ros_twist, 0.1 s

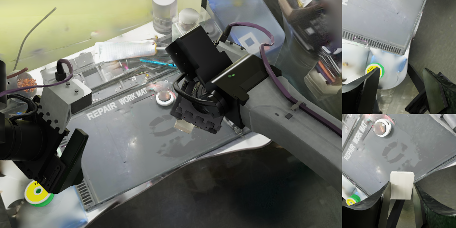R 340 -31 109, 39 8 -92, -44 -86 -27, 33. L 260 189 155, 17 -50 -85, -74 -64 23, 69. Camera 53 35 806, 39 -4 -92, -11 -99 0

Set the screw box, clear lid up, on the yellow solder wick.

right_twist: {linear: {x: 0.000, y: -0.014, z: 0.044}, angular: {x: 0.61, y: 0.22, z: -0.10}}
right_gripper: {position: 0.023}
left_twist: {linear: {x: 0.029, y: -0.072, z: -0.041}, angular: {x: -0.54, y: -0.21, z: 0.39}}
left_gripper: {position: 0.069}
